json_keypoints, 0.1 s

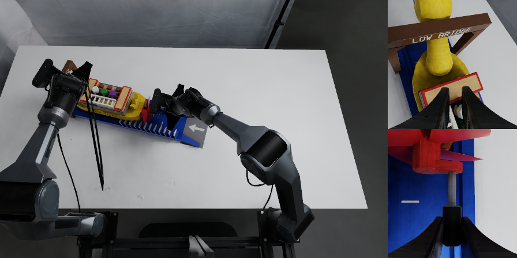R 394 70 76, 34 33 -88, 93 -25 27, 16. L 416 358 203, 55 33 -77, 77 -55 32, 12. Camera -6 2 851, 38 -2 -92, -1 -100 2
{"right": {"points": [352.7, 31.1, 181.7, 376.9, 74.9, 71.1, 410.6, 65.8, 80.8]}, "left": {"points": [349.3, 318.7, 295.1, 427.9, 349.5, 208.3, 403.3, 366.9, 198.0]}}

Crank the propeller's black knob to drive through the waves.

{"right": {"points": [357.6, 36.4, 176.9, 390.0, 77.7, 68.5, 408.6, 72.9, 74.1]}, "left": {"points": [349.3, 318.7, 295.1, 428.0, 349.4, 208.3, 403.1, 367.0, 197.9]}}
